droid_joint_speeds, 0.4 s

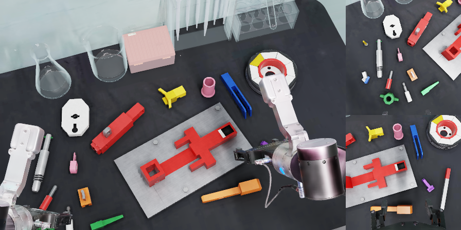R joints 40 52 -48 -123 124 34 -80, 423 -165 155, 52 8 -85, 4 -100 -7, 69. L joints -37 71 40 -118 -118 67 45, 386 264 158, 32 -16 -93, -39 -92 3, 69. Camera 93 86 1089, 42 -10 -90, -23 -97 0

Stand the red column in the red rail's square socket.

[0.36, 0.07, -0.45, -0.03, -0.02, -0.16, 0.04, 0.00, -0.01, 0.00, 0.01, 0.00, 0.00, 0.00, 0.00, 0.00]
